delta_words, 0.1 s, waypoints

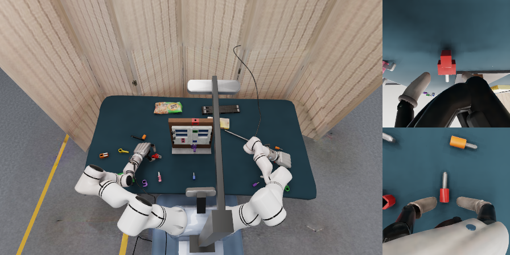R 529 1216 496, 1 97 22, 100 1 -10, 31, tips 14 94 121, 4 124 151, -8 78 94, -25 82 77, -43 76 77. L -222 1210 526, 72 69 -2, 4 -1 100, 42, tips 22 91 124, 44 126 143, 34 75 79, 51 74 70, 61 80 51. Camera 1255, 0 86 51, 100 0 0

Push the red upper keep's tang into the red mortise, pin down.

R right 0 tipaway 0 close 1t500500499i500500500 L right 7 down 12 tipaway 0 close 2t500500500i500500500
